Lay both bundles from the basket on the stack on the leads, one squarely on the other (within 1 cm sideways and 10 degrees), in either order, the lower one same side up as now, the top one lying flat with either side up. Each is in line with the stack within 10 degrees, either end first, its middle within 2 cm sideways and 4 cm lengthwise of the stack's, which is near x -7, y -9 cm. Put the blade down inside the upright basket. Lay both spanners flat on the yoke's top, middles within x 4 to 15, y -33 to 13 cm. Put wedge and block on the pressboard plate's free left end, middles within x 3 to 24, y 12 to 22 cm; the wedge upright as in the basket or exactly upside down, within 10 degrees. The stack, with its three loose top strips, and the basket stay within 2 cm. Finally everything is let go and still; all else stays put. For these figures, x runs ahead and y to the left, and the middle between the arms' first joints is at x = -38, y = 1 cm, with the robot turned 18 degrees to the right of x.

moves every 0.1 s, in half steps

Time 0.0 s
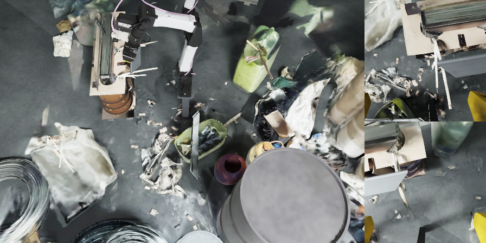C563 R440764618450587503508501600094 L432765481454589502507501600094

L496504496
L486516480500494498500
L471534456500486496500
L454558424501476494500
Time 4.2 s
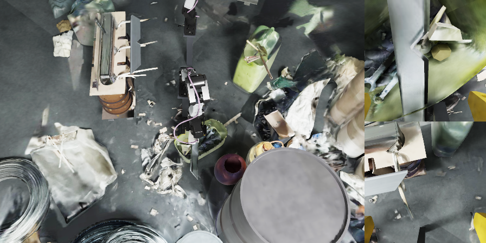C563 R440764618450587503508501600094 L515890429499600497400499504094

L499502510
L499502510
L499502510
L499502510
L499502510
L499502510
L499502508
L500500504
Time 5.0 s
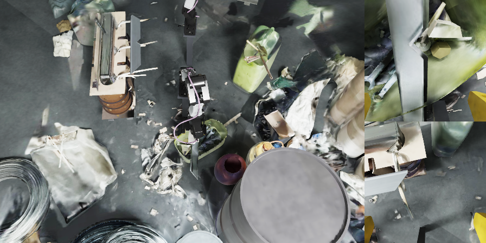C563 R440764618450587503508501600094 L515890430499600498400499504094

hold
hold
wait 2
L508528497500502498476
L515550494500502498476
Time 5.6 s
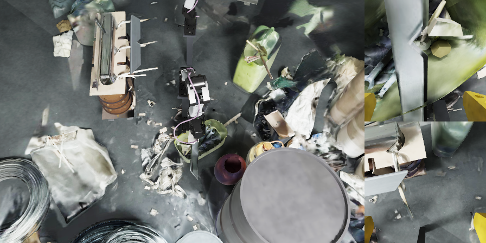C563 R440764618450587503508501600094 L515890430499600499400499504084

L519564490500500500487
L520554482
L517532476492500497500
L511526475490502497500
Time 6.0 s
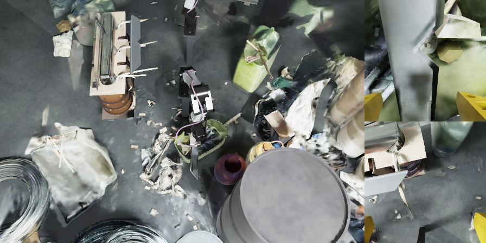C563 R440764618450587503508501600094 L517900431499600502400499504071

L506524481492502499500
L504526484494502499500
L504524486
L504520486
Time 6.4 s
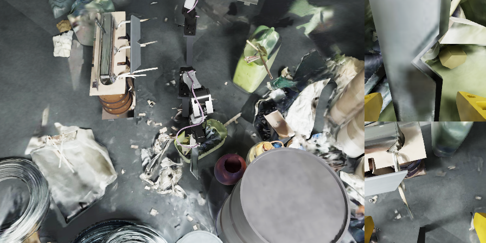C563 R440764618450587503508501600094 L517904431499600502400499505071

L504518486
L503518488
L503518488
L503512488
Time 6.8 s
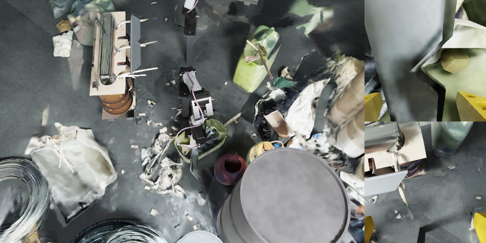C563 R440764618450587503508501600094 L518907430499600501400499505071

L503506488
L503502488
L503502488
L503502488
L503502490
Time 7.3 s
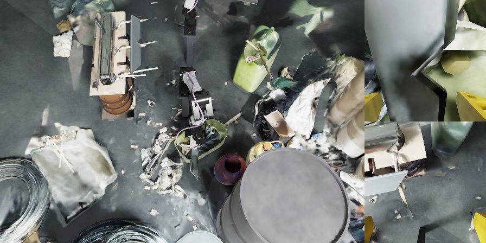C563 R440764618450587503508501600094 L518908430499600501400499505071

L503502492
L503502492
L503502492
L501502492
L501502492
L501502492
L501502492
L501502492
L501500492
L500500496
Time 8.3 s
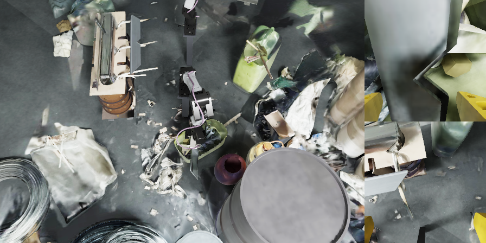C563 R440764618450587503508501600094 L518908429499600500400500505071

hold
hold
hold
hold
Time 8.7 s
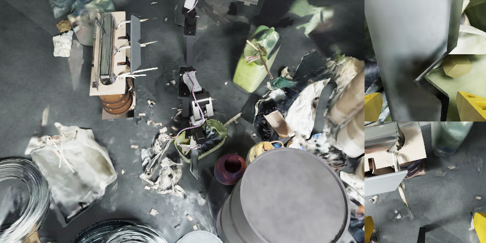C563 R440764618450587503508501600094 L518908429500600499400500505071

L500500502500498500460
L500500502500498500460
L500500502500498500460
L502500502500500498460
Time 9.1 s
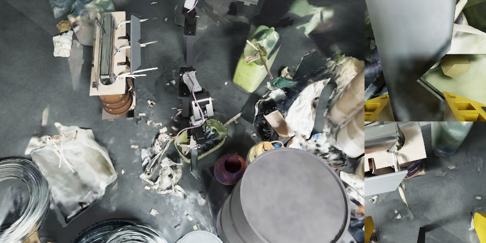C563 R440764618450587503508501600094 L518908429499600499400499505041

L502500502500500498460
L502500502500500498460
L506458487498500498490
L510414469492500497490
L512374445488500497490
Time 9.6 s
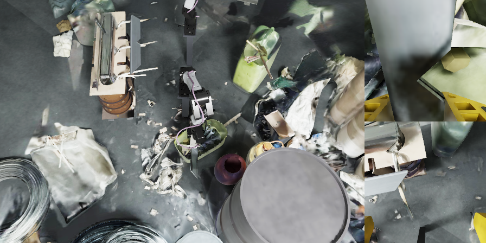C563 R440764618450587503508501600094 L518904431499600503400499505041

L511344421480502496490
L512382415478502498490
L490388408476514497490
L462388423482524500490
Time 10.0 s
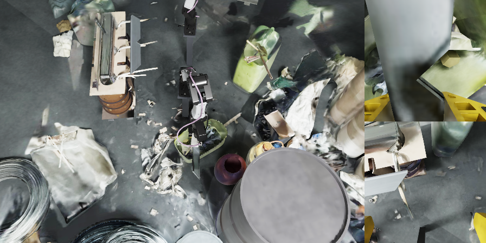C563 R440764618450587503508501600094 L519888424501600497400502507041

L426378439490540501490
L404370441492550503490
L396372442490554503490
L393374446490554503490
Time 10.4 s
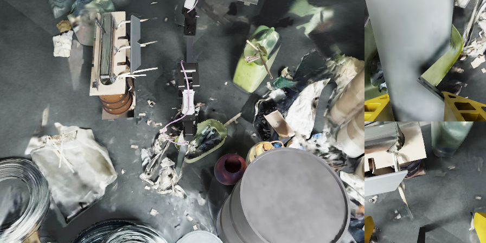C563 R440764618450587503508501600094 L506875421501600499404501529041

L391374451487554505490
L388370457487554505490
L385368463487554507490
L383364469487554509490
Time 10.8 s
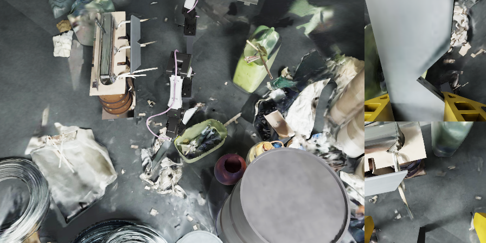C563 R440764618450587503508501600094 L488860419501600501419500558041

L382362478487554509490
L414388478485536510490
L411386484487538511490
L402380493486540513490
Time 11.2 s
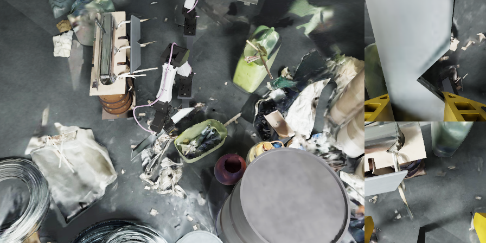C563 R440764618450587503508501600094 L475850421501600502434499575041

L385362499487548511490
L404378493482538514490
L400372499482540518490
L398368511484542518490
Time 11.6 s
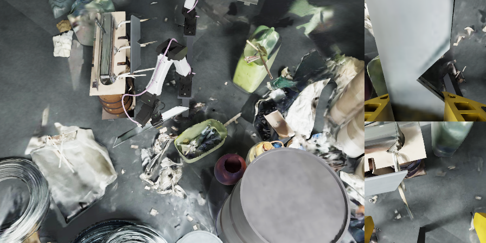C563 R440764618450587503508501600094 L462840425502600502453499588041

L390354528486548517490
L409374518486538519490
L404366527486540520490
L405362537487542523490
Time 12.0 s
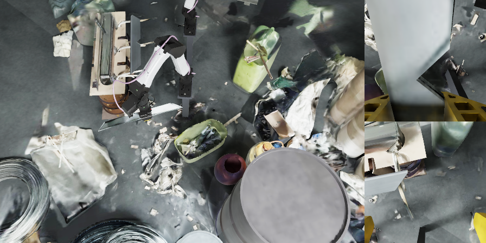C563 R440764618450587503508501600094 L450831430501600502472499596041

L429376524488530519490
L417368539487538523490
L411360556487542523490
L429374542489532523490
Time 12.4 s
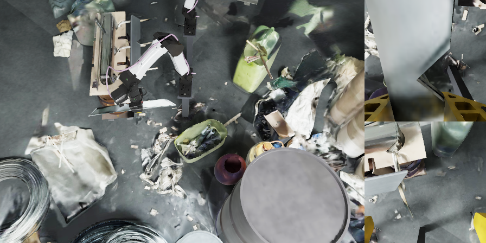C563 R440764618450587503508501600094 L440820438503600501492499600041

L421366555489538525490
L431378559493538525490
L434378565493538523490
L434386569493538523490
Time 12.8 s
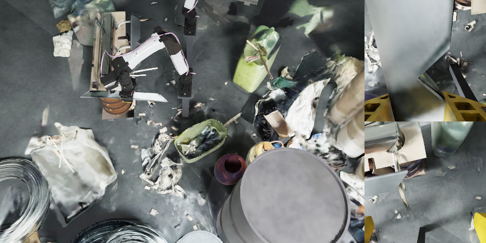C563 R440764618450587503508501600094 L431810447501600500512500599041

L435406575496540522490
L439422578496540522490
L443436574498538520490
L447446578500536518490
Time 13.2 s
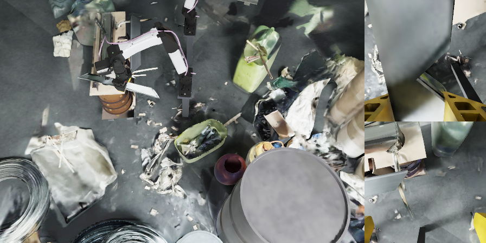C563 R440764618450587503508501600094 L424806460501600499532500595041

L445448580500536520490
L445446580499536522490
L446446584501538524490
L448444587501538526490
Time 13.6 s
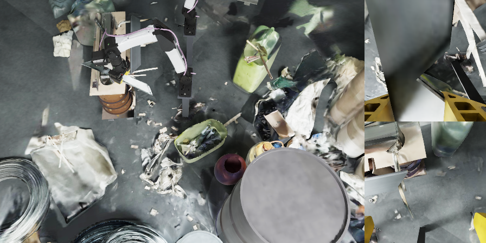C563 R440764618450587503508501600094 L420807473503600500549499587041

L450446587503538525490
L454446589505538525490
L455446594505538527490
L459446596507536525490
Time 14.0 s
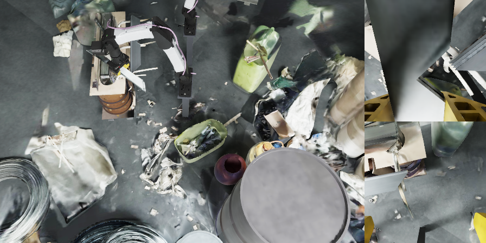C563 R440764618450587503508501600094 L417808484503600499564499577041

L465446599507536525490
L466446601509538525490
L472448602509538525490
L476446602511538525490
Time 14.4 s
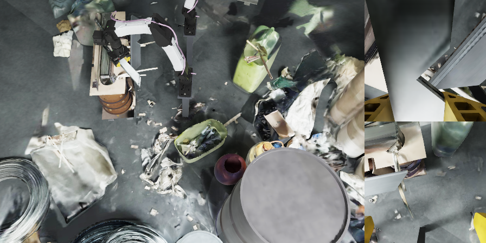C563 R440764618450587503508501600094 L417810500503600499579499561041

L478444604513538526490
L480444604513536526490
L484444607515536524490
L490444608515536524490
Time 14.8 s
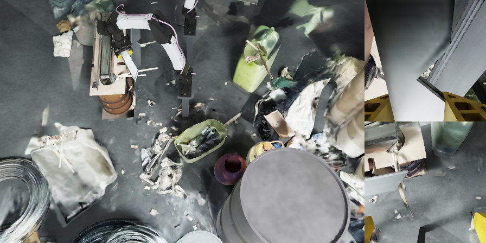C563 R440764618450587503508501600094 L418811514502600498589499545041

L492444608517536524490
L498444608517536524490
L502444609520536522490
L504444609520536522490
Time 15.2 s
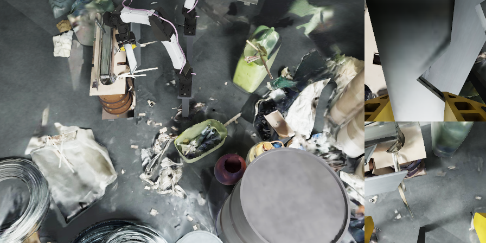C563 R440764618450587503508501600094 L422812528501600499596500527041

L506460603520534520490
L505472593520530518490
L503478583518526516490
L499476560519518514490
